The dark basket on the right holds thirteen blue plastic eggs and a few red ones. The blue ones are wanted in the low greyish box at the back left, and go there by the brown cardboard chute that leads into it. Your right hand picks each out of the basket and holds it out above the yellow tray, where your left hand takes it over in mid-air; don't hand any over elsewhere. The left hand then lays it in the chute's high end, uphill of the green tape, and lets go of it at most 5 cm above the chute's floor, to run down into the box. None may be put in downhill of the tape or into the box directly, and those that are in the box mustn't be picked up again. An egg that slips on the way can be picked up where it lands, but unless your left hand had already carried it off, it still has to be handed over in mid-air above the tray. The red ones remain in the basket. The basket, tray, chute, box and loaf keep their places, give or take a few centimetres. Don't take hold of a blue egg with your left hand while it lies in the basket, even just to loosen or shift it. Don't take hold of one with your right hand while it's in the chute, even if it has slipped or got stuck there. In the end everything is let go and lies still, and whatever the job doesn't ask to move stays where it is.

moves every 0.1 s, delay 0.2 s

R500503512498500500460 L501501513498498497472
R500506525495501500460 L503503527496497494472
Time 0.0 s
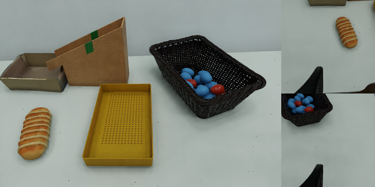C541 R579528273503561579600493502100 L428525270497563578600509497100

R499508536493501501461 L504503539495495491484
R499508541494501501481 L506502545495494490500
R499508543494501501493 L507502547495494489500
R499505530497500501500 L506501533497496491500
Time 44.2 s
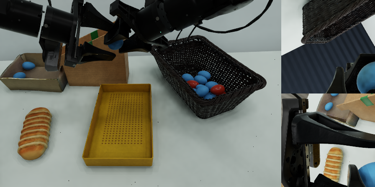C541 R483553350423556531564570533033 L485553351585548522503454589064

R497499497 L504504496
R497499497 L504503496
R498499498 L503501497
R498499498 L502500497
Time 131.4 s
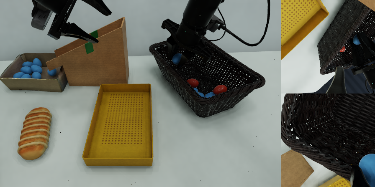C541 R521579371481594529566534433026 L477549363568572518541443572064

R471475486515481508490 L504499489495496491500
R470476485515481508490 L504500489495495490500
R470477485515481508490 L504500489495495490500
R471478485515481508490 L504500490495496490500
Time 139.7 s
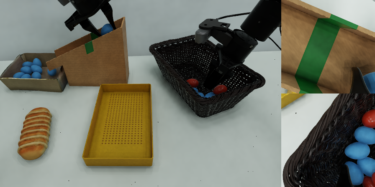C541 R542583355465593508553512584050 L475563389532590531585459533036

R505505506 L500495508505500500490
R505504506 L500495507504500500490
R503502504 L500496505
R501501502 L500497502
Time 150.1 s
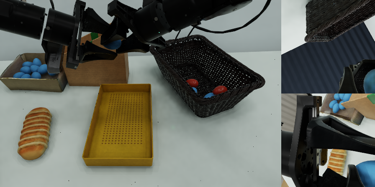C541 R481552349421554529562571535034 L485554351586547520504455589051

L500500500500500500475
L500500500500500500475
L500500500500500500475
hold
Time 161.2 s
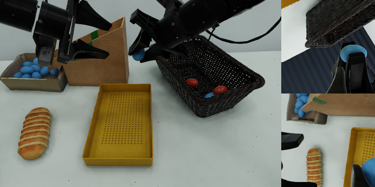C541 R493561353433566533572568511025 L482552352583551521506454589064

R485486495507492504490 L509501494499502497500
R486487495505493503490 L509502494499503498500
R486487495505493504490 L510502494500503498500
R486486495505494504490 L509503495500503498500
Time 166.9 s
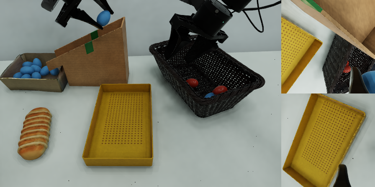C541 R519564351452587509583542536053 L477550377556580523560442556037

R534526508494497486500 L493507525511505515490
R529522507495498488500 L494505522509504512490
R530523506495498488500 L495508520509504512490
R529523506496499488500 L495509519510504512490
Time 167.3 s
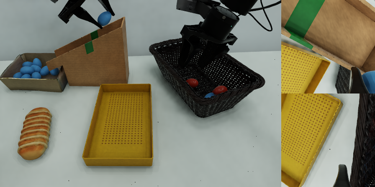C541 R529571353464593503586533538053 L476553383546585526572448545037

R528522507496499488500 L495509518511505512490
R522517505497499491500 L496505515509503509490
R519515504497499492500 L497503515508501506490
R516514504498500493500 L497502514507500504490
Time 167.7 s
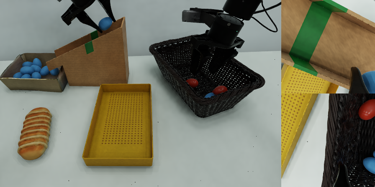C541 R537576355474597498588524540053 L475557386538588528581454537037

R516515504498500493500 L497502513507499503490
R515514504498500494500 L497501512506499503490
R514513504498500495500 L498501512506499503490
R513511503498501495500 L498501510505499503490
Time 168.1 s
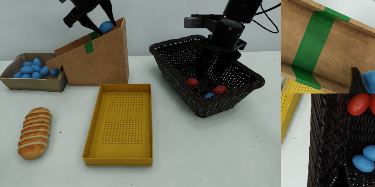C541 R540579355480598496589520541053 L475560388535589529583456534037

R513511503498501495500 L498500511506499502490
R512511503498501495500 L498499512506499502490
R511510503498500496500 L498498511506499502490
R509508502499501497500 L497498509505499502490
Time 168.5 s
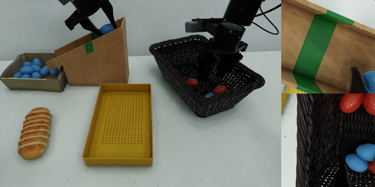C541 R542581356483598495589517542053 L475562388533589530584457533037

R507506502 L497496509505499501490
R506505501 L497496508504499501490
R506505501 L497496508504499501490
R506505502 L497495508504498501490
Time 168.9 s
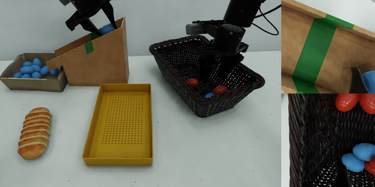C541 R544583356485599493589516542053 L475562389533589531585458531037

R505505501 L498495507503498501490
R503503501 L499496506
R501501501 L500497503
hold
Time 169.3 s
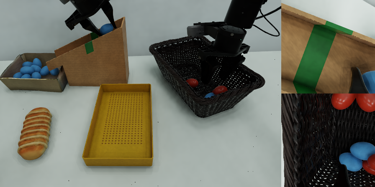C541 R545584356487599493590515541053 L475562391531589534586458530037

hold
hold
hold
hold
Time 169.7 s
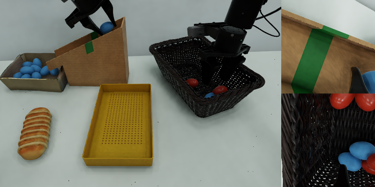C541 R545584356487599493590515541053 L475561391531588535585458531037

R501501501501492500492 L500500500500501500514
R501503501502485501492 L500501500500501500514
R502504502503479501489 L499496499500500500512
R502505502503477501492 L498490498
R501505502503476501500 L498486496
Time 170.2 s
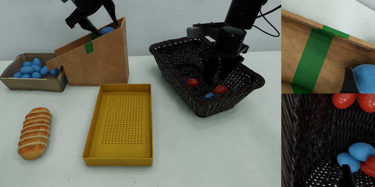C541 R545584357487599493588515546046 L475561391531588535585458531048

R502505502503476501500 L498482494500500499500
R502505501503476501500 L497481492499499498500
R502505500503476502500 L497482491497499496500
R501505500503475502500 L497484490496498495500
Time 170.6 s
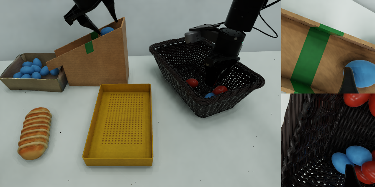C541 R546586358487599493571514569039 L475558391531588535585457531049

R501505501503475502500 L498485489495498494500
R500506501503476501500 L497485488496497494500
R500506500503476501500 L498485487496497494500
R500505499503476501500 L498486486496497494500
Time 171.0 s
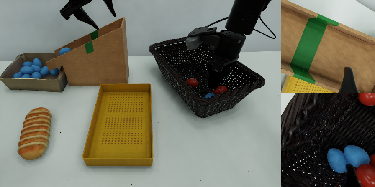C541 R547588358486599493550513586039 L474554388534588533583455533049

R500505499503476502500 L498486487497497494500
R499505500503476502500 L498487487497497494500
R499506501503476501500 L498487488497497494500
R498511500502483501500 L499487490498497494500
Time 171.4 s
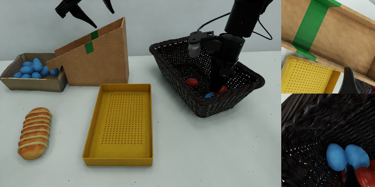C541 R547590358487599493530511595039 L474551384537588530580453537049

R497515499501490501500 L499489491498497495500
R497516499500496501500 L499490493499497495500
R497512499 L499492496499497497500
R496509500 L498493497500497497500
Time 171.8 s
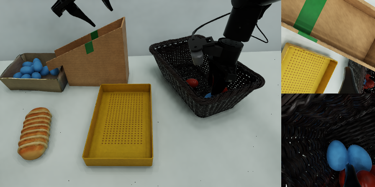C541 R547593358487599491510510599039 L474548379541587528577451541049

R495508500 L498493497500498497500
R495510499 L498494496500498497500
R495511499 L498493496500498497500
R495511498 L498493496500498497500
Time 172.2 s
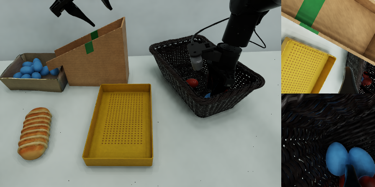C541 R547596358487599491510510599039 L474548378542587527575450543049

R495510498 L499493497500499497500
R495507497 L499494499
R495506497 L499495500
R495506497 L498496500
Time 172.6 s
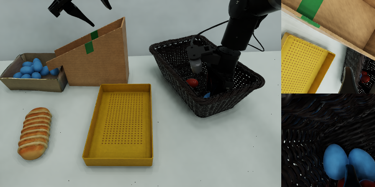C541 R547598359487599492510509599039 L474547376543586527574449545049

R496506497 L498496500
R496504496 L498496501
R495503497 L499497501
R496502497
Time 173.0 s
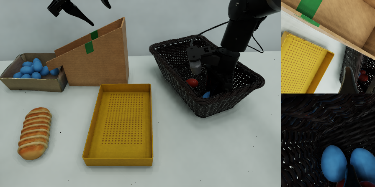C541 R547599359487599493510509599039 L474546376544586527573449545049

R496501497
R498501498
R500501498
hold
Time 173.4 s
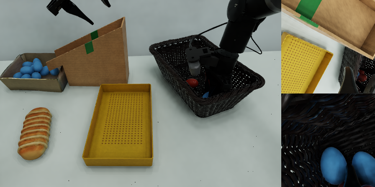C541 R546599359486599493510509599039 L474546376544585527573448545049

hold
R500499502
R501498506
R501499509
R501500512
R502500513
R503498513
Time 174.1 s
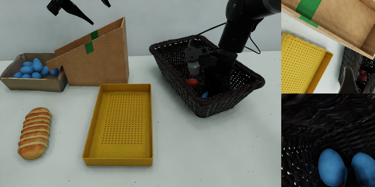C541 R545600360486599492509510599039 L474546376544585527573448545049

R503496513
R504496514
R506486511
R508476508
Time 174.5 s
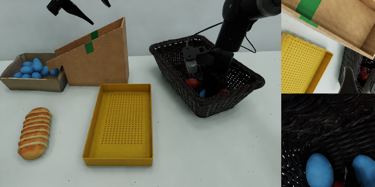C541 R545601363485599491508510599039 L474546376544585527573448545049

R510466507
R511458508
R511452509503501498500
R512452508506502499500
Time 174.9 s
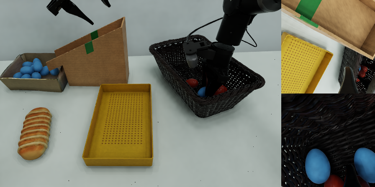C541 R545597364485598490507512599039 L474546376544585527573448545049

R510467505504502499500
R509482503502502499500
R508491501
R507494501
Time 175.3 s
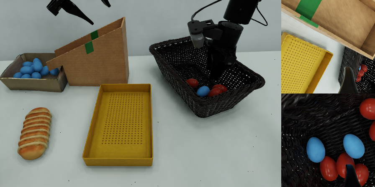C541 R546585366484599495508506600039 L474546376544585527573448545049

R507493502
R505493502
R503495502
R501497501
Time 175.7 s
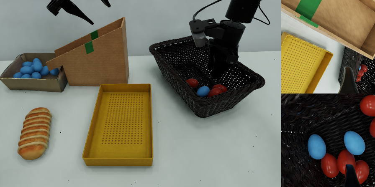C541 R547584366485599495508507599039 L474546376544585527573448545050

hold
hold
hold
R495507497502505500510
R490516494503510501510
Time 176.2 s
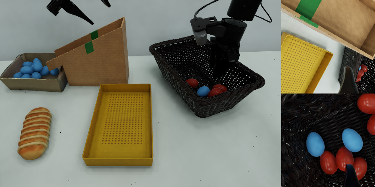C541 R548583366485599495509506599039 L474546376544585527573448545050

R486526496505513502505
R483531501507514503500
R484525502506511503500
R487521504505507503500
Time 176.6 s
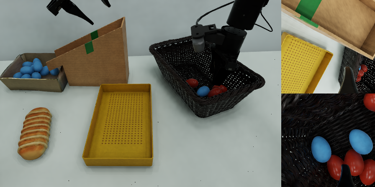C541 R548587363486599497517506598048 L474546376544585527573448545050

R490517505504503502500
R491517505503501502500
R493516502
R493517500
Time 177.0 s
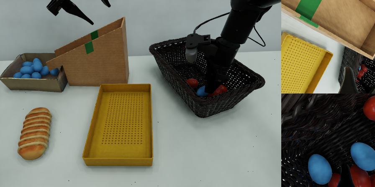C541 R545593363484599503526501597048 L474546376544585527573448545050

R493516501
R493516501
R493516501
R493515503
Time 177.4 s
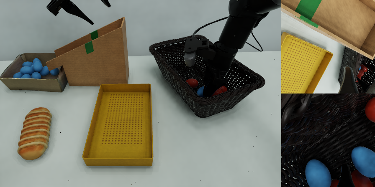C541 R545596364484599503527501596048 L474546376544585527573448545050

R493514503
R493510504
R493507504
R494505504
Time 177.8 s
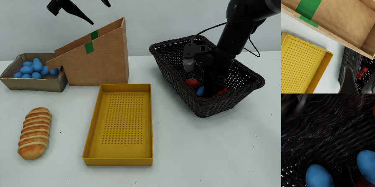C541 R544600363484599502527502596048 L474546376544585527573448545050

R494505503
R494505503
R495505502
R497503501
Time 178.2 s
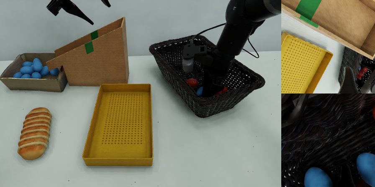C541 R544601363484599503527502596048 L474546376544585527573448545050

R499501501
hold
hold
hold
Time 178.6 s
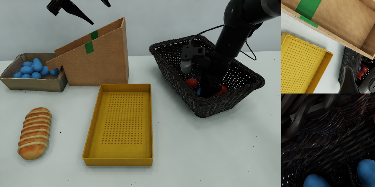C541 R543602364483599504527501596048 L474546376544585527573448545050

R500500500500500500492 L501501495497498496515
R500500500500500500492 L502502491495496493515
R500500500500500500485 L502503487493494490508
R500500500500500500485 L503503487492494489500
R502492500500500500485 L502503487492494489500
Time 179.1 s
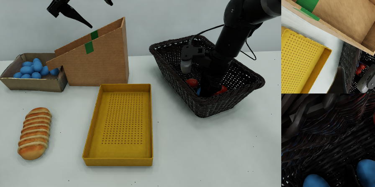C541 R543602364483599504527501596041 L474546375546585526571447547063

R503484499500500500485 L503502487492494489500
R502470498499503503492 L503502487492494489500
R500458497498506506492 L503502487493494489500
R501466495497506505492 L502502491495496492500
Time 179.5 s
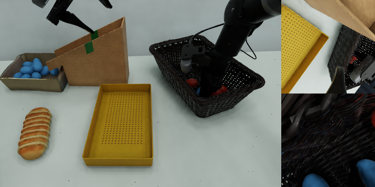C541 R542600364483598505527500596032 L475547370555580522559444558064

R494467492495510508490 L502502491495496492500
R487468489493513512490 L502502490494496491500
R487474489493511510490 L502501492496497493500
R481473489493512512490 L502502491495497492500
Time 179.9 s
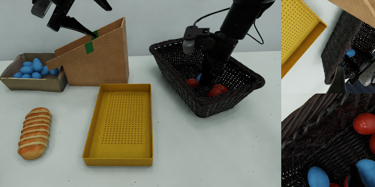C541 R540589365476597505533503594032 L476548366562576520550442565064

R476473488493514513490 L502502489495496492500
R480479489494512511490 L502502491495497493500
R475478489494512512490 L502502491495496493500
R470478488494513513490 L503502490494496491500
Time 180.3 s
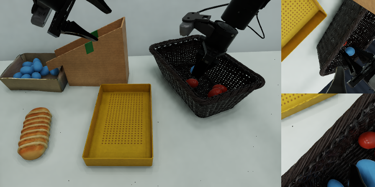C541 R535582363466594504543512589031 L477548363567572519543442570064

R474482490495511511490 L502502491495497493500
R470480490495512512490 L503502491495497492500
R467479491495514513490 L503503490494496491500
R474482493496512511490 L503502491495497493500
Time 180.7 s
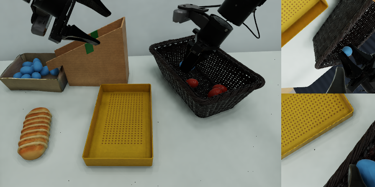C541 R525575359453588504553525581031 L478549360572567519533443575064

R471482492496512512490 L503502490495496492500
R467480491495514514490 L504502489494496491500
R474484492496511511490 L503502491496497493500
R470482492495512512490 L504502491495497492500
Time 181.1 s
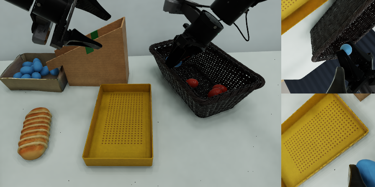C541 R516571357443582507560535572031 L479550357576562519525446580064

R467480491495513513490 L505502490494496491500
R474484493496512511490 L505501492495497493500
R471482492496512512490 L506502491495497492500
R468480491495514513490 L507502490494497491500
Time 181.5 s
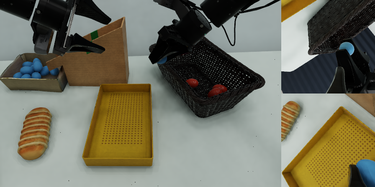C541 R507567355435576511563545563031 L480551355579558519517448584064

R475483492496511511490 L506502491495498492500
R474482492496511511490 L507502492495498492500
R475482492496510511490 L509503492496499493500
R476482492496510511490 L510504491496499493500
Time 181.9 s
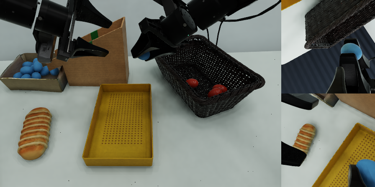C541 R496562353428567519566556550031 L481552353582552521508452587064

R483486494498507508490 L508503492496501495500
R486487495499505506490 L509504493497502496500
R488488495499504505490 L508504494498502497500
R489488495499504504490 L509505494498502497500
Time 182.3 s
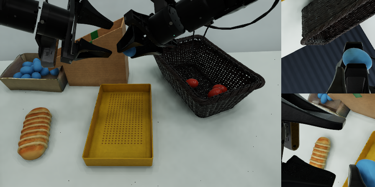C541 R488558351424560524564565541031 L483552353584549523503453588064

R490489495499503504490 L509505493498502498500
R491490494500502503490 L508505494498502498500
R492491494500502503490 L507505494498502498500
R492491495500502503490 L506506495498502499500
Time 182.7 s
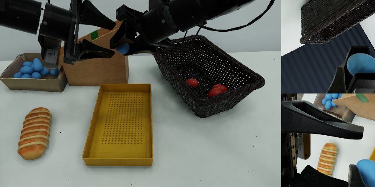C541 R485555351423557527564568537031 L484552352585548523503453588064

R492491495500502503490 L506506495498502499500
R494492496 L505506495498502499500
R497493496 L505506496
R499495496 L504505496
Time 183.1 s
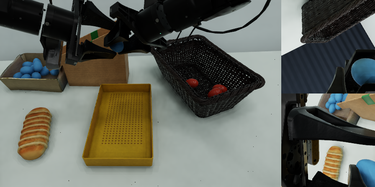C541 R482554351422556529563570535031 L485552352585548522503454589064

R500495497 L504505496
R500495496 L504504496
R500495496 L504504496
R500496497 L503503497
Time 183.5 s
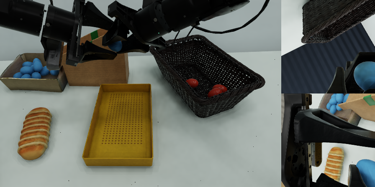C541 R482553350422555530563570534031 L485553352585548522503454589064

R499498498 L502502497
L501500498
L501499498
L501499498
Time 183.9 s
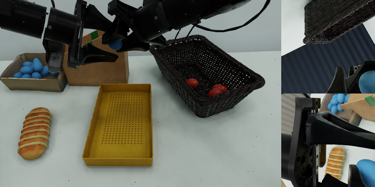C541 R482552350422555530562570535031 L486554352585548521504455589064

hold
hold
hold
hold
